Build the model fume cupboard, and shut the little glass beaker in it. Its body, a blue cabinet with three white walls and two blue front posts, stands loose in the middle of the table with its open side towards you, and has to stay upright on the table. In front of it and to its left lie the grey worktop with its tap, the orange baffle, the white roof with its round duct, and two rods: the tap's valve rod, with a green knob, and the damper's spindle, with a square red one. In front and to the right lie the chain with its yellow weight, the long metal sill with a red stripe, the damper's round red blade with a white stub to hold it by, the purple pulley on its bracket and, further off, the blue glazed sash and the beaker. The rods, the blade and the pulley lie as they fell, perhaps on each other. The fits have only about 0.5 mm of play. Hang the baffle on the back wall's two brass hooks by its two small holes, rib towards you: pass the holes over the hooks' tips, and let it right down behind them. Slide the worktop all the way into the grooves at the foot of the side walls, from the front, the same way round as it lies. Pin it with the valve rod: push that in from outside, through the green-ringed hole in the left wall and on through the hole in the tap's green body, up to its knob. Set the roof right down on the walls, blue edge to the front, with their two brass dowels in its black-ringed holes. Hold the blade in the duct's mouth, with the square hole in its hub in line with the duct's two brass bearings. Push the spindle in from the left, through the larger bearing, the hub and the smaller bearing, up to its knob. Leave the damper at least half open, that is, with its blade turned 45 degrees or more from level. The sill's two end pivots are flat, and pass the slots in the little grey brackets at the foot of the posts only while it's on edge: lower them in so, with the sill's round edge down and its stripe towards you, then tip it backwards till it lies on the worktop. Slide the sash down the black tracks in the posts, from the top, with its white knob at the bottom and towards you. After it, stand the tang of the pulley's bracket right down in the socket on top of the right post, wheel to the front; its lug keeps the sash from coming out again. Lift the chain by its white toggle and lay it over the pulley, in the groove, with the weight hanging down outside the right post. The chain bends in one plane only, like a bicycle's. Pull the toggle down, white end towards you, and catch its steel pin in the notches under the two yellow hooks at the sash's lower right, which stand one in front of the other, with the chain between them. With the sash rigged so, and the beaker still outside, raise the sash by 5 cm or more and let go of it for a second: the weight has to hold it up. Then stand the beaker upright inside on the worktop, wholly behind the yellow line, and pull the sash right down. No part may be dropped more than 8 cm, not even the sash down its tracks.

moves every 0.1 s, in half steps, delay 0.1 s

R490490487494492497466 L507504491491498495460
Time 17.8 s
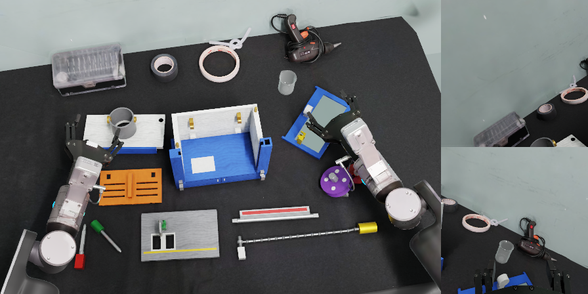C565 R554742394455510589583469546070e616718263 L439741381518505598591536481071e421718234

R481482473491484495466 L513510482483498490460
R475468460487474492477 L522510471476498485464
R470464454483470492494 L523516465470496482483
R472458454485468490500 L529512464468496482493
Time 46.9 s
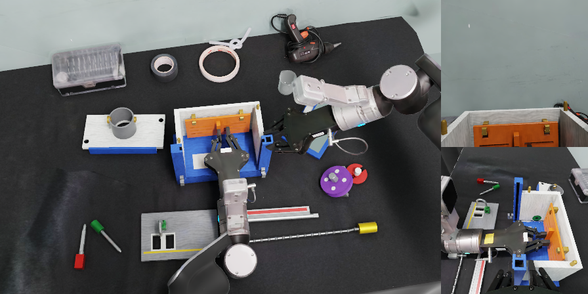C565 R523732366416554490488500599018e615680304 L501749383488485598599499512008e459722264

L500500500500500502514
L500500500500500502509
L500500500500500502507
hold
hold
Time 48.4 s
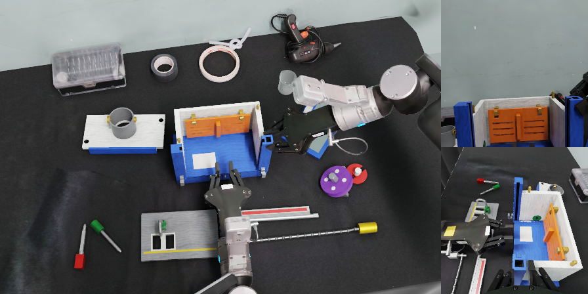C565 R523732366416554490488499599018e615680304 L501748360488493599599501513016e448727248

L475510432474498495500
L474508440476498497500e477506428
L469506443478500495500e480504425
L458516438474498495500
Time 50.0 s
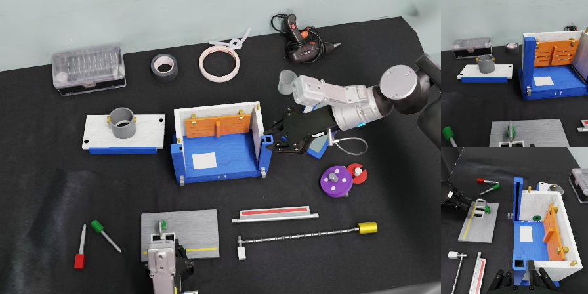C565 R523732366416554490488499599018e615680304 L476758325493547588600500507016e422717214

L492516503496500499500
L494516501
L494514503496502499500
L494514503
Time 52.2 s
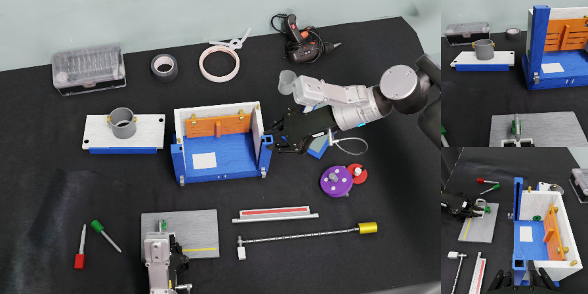C565 R523732366416554490488499599018e615680304 L473771329494550586600500506013e423718216

L502500500500500500491
L502500500500500500491
L502500500500500500491
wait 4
L500480500
L500460500
L521448509502498500491
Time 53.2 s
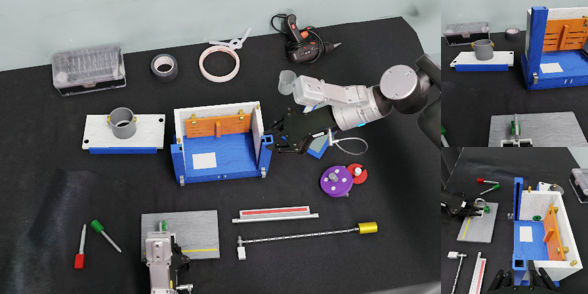C565 R523732366416554490488499599018e615680304 L473769329494550586600500506010e424719217

L543448514502494500491
L568464517500494498491
L576478520
L566490519498498500491
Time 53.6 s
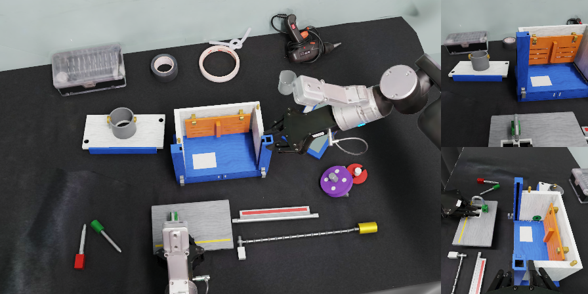C565 R523732366416554490488499599018e615680304 L480762331491550586600502510010e430723220

L556494520e568526517
L548496521498498498491e563522511
L540502516
L530500514
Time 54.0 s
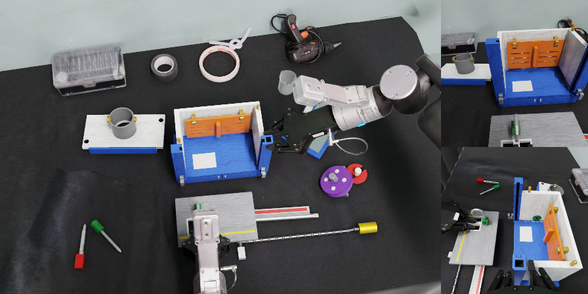C565 R523732366416554490488499599018e615680304 L493761335490552585599501511010e443729224

L522498513
L512500514
L504502515e521504495
L502502516e521504493
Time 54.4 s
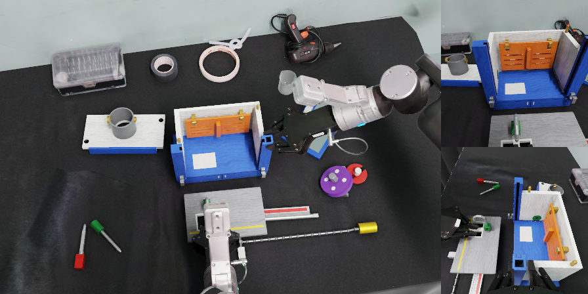C565 R523732366416554490488499599018e615680304 L496761337490552585599501511010e448730227

L502504512
L500504514500500498491
L502502516
L499500510
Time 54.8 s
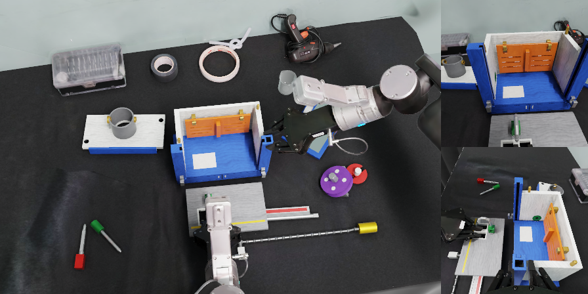C565 R523732366416554490488499599018e615680304 L497761340490552585599501511010e451730227

L499498504
hold
hold
L499498508
L498498514502498498491
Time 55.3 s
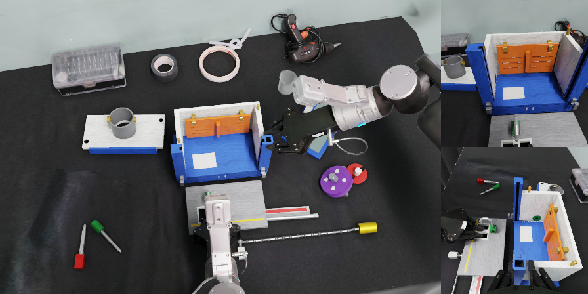C565 R523732366416554490488499599018e615680304 L497761341490552585599501511010e451730228

L498500518
L500502516
L498500516
L498500516
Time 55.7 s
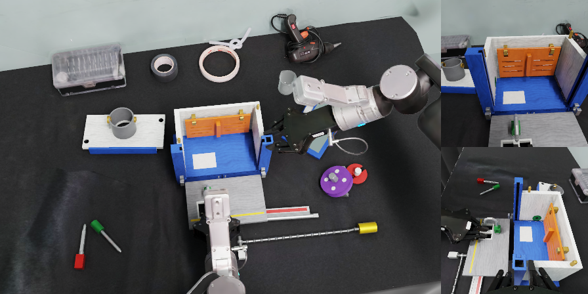C565 R523732366416554490488499599018e615680304 L497761344490551585599500512010e452731230

L498500514
L498500512
L499500510
L499500508
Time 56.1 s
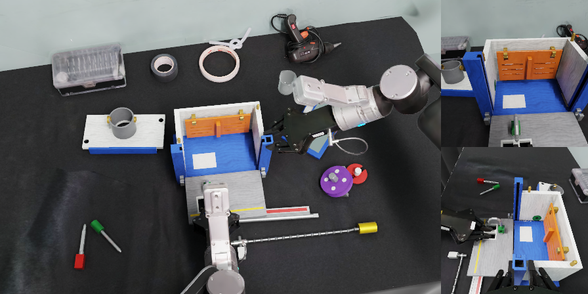C565 R523732366416554490488499599018e615680304 L496761347490551586599500512010e452731231

L499500508
L499500510
L498500514
L498500516
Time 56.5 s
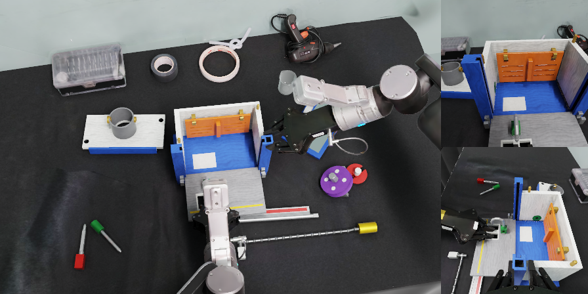C565 R523732366416554490488499599018e615680304 L496761348490551585599500512010e452731233

L498500512
L499500506
hold
hold
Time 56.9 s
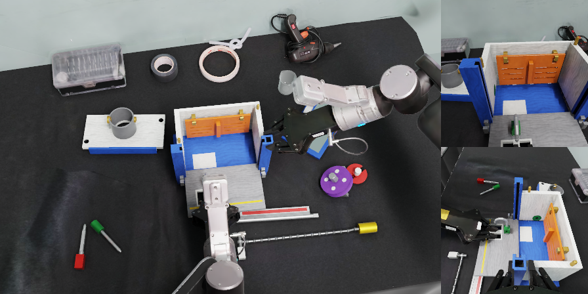C565 R523732366416554490488499599018e615680304 L496761350490551586599500512010e453731234

hold
L499500510
L497500520
L497498522
L498498518
L498500516
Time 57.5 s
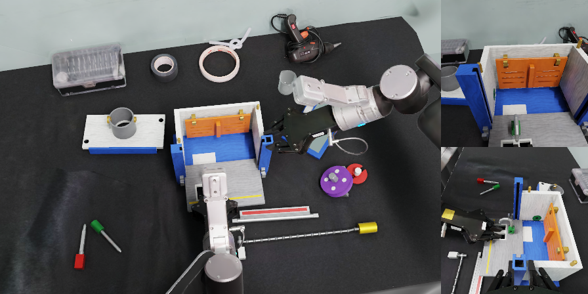C565 R523732366416554490488499599018e615680304 L496761353490551585599500512010e453730236

L498500516
L498498516e489496519
L498498516e489496521
L499498510
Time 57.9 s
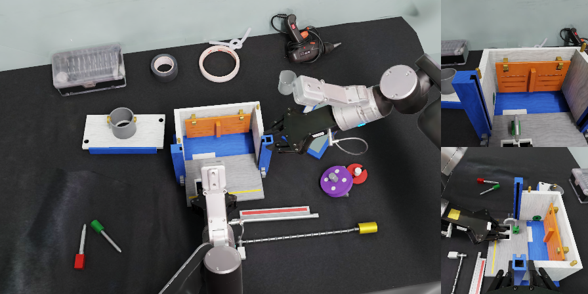C565 R523732366416554490488499599018e615680304 L495761356490551585599499512010e453730239

L499498504
hold
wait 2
L499498506502500500509
L498498512
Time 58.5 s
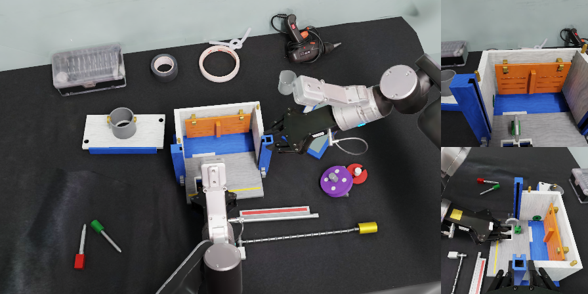C565 R523732366416554490488499599018e615680304 L495761357490551585599500512010e452730241

L498500516
L498500518
L497500524
L496500528
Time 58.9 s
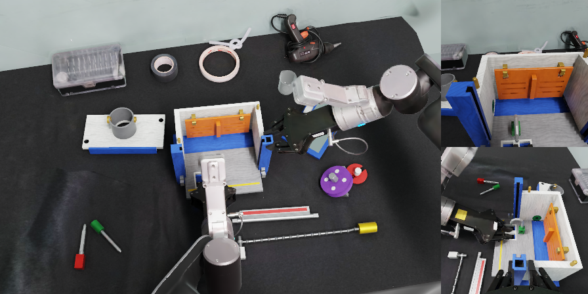C565 R523732366416554490488499599018e615680304 L495761361490550586599500512010e453729243

L496502530e494492531
L496502530e492490531
L497500520
L498502514
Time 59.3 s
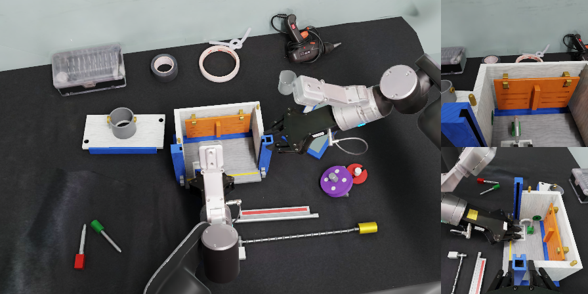C565 R523732366416554490488499599018e615680304 L494761366490550586599500512010e452728248

L498504514
L498502516
L498502512
L499502510
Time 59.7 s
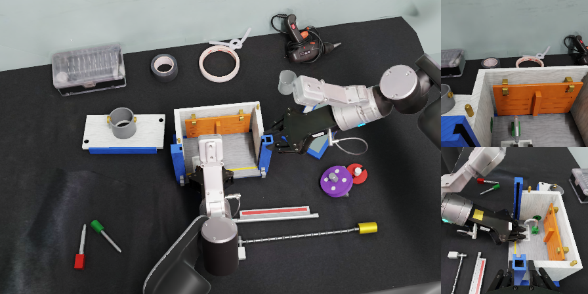C565 R523732366416554490488499599018e615680304 L494761369490550586599500512010e452727250

L499502510e490492517
L499502510e489492519
L498502512
L497504506
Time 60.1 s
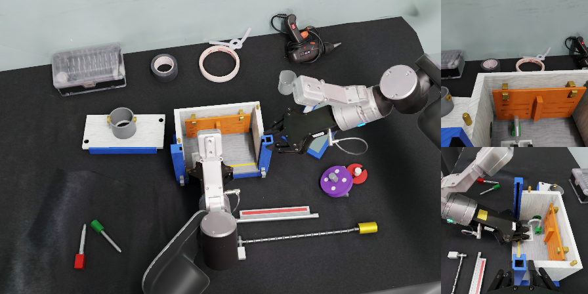C565 R523732366416554490488499599018e615680304 L494761371490550586599500512010e451726253

hold
hold
hold
R500500498500500500514 L500502500498500500514
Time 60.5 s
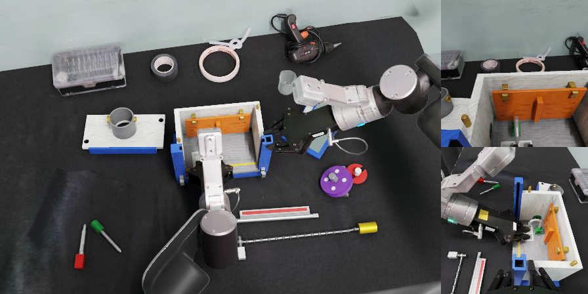C565 R523732366416554490488499599018e615680304 L494761372490550586599500512010e451726254

R500500498500500500513
R500498500500502500510
R501494506 L500502498500500500493
R501494506 L500502498500500500491
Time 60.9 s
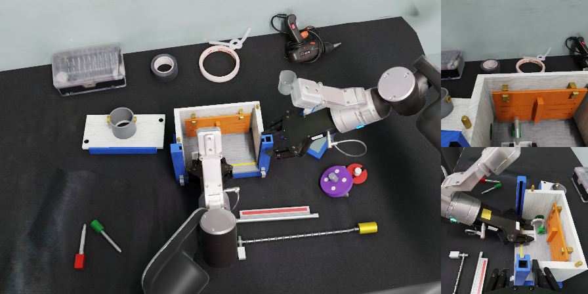C565 R522733365417555490488500599030e616680304 L493761372490550586599500512022e451726254

R501496506 L500502498500500502493
R501498504
hold
hold
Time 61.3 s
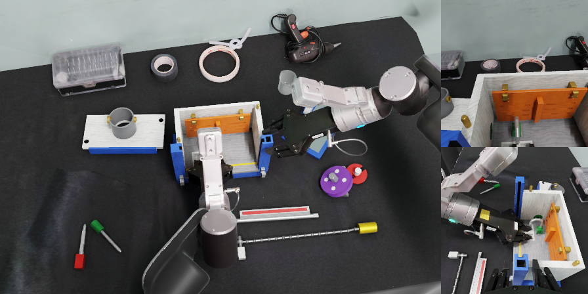C565 R522733366417555491488500599030e616680304 L493761372490550586599500512015e451726254

hold
R514488502 L502488488
R530478504 L503474476
R546470506 L506470454
R550468507 L506476438
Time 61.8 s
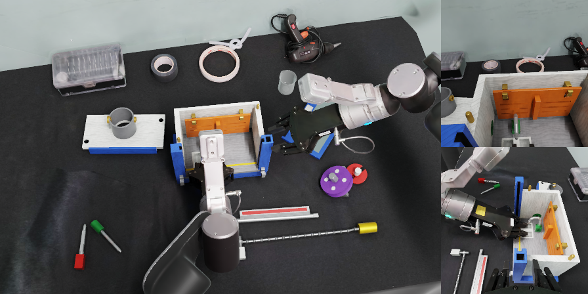C565 R526730366417554491489500599030e618679303 L494758368489550586599501512015e451727252

R540472505 L508486443
R533476507 L480488455500504498540
R532480504e510476501 L451488461502506498540
R529480506e508474501 L436490465504504501540
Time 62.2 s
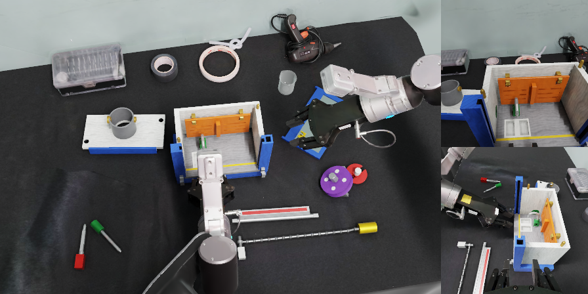C565 R534725367416554491489500599030e621676301 L492754358491550586599500510034e446728244

R520492505 L434496479504506501527
R506498501 L428498492504506499515
L417498499506504501506
L450498499
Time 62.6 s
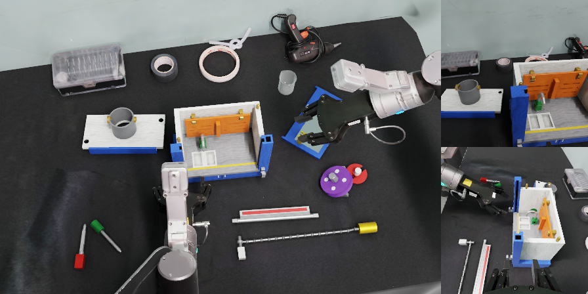C565 R537723368417554491489499599030e622673301 L479754355495548588600499506068e433724237

L453504508504502501500
Re497484506 L447504521504504499500
Re497482508 L422508526506502503500
R504502501 L428508537506502503500
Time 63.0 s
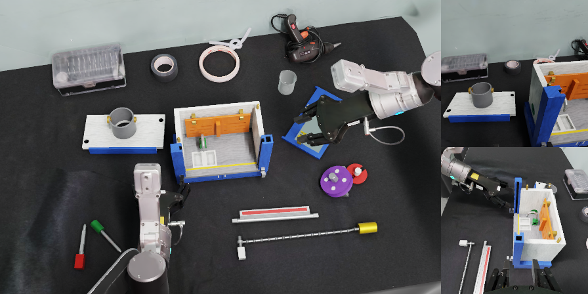C565 R537723368416554491489500599030e622672302 L469755357498545589600499503069e424720234

L433512548506502503500
L436510554506502503500
L457504533
L467502536
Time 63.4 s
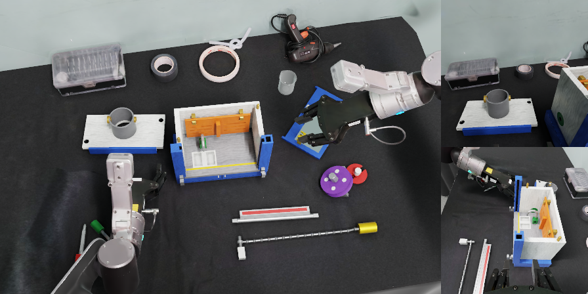C565 R537723368417555491489500599030e622672302 L459757364499542591600499501069e420717235

Re495486507 L474506547
Re495484507 L469506550
L474504541504500501500
L484500526
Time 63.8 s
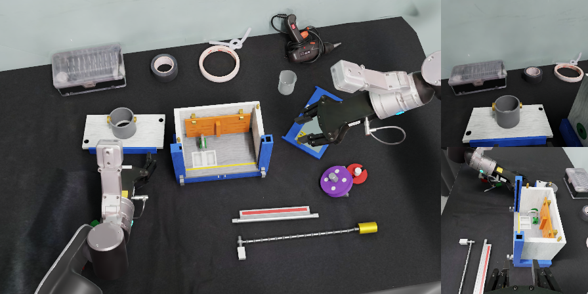C565 R537723368417554491489500599030e622670302 L452759372499542591600500501069e420716240

L489502521
L497502524
L495502524
L495502520
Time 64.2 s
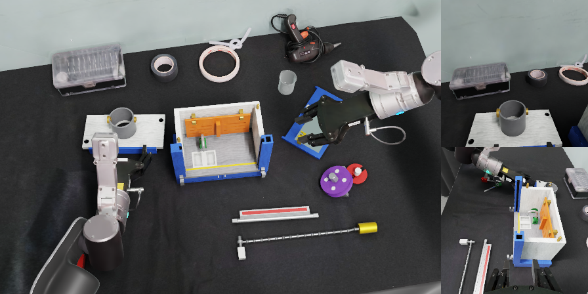C565 R537723368417555491489500599030e622669302 L450761376499541591600501501069e421716242

Re495488505 L496500518
Re495486507 L498500516
L498500516
L498500516
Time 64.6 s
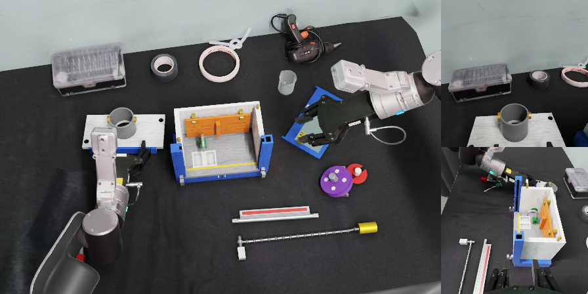C565 R537723368417554491489500599030e622668302 L449762379499541591600501501069e422717245

L499498510
L499496506
L502496502
L502496502
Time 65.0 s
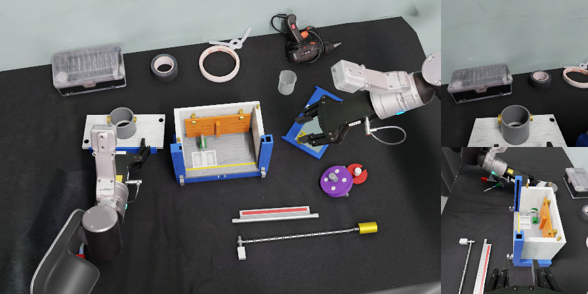C565 R537723368417555491489500599030e622668302 L449762381499541591600501501069e422717246

L502496502
L502496502
L500496502
hold
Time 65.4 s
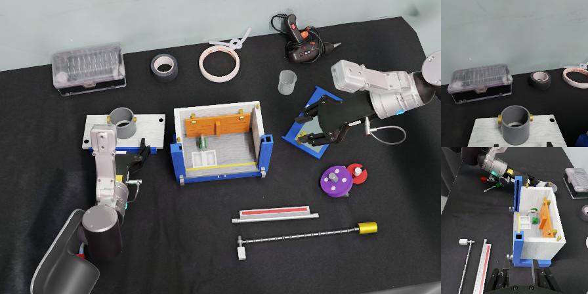C565 R537723368417554491489500599030e622667303 L449762381499541591600501501069e422717246

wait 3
L499508520
L499516536
L500514532
L501512526
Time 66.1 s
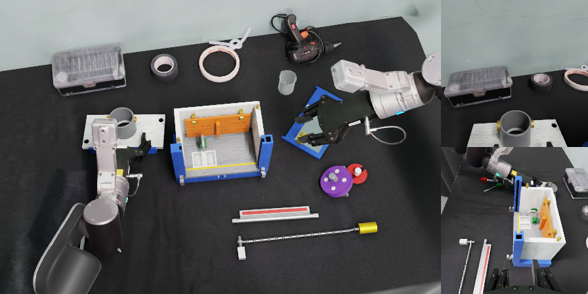C565 R537723368417554491489500599030e622667303 L449763385499541591600500501069e424717249

L501512526
L501512524
L500510518
L500506512
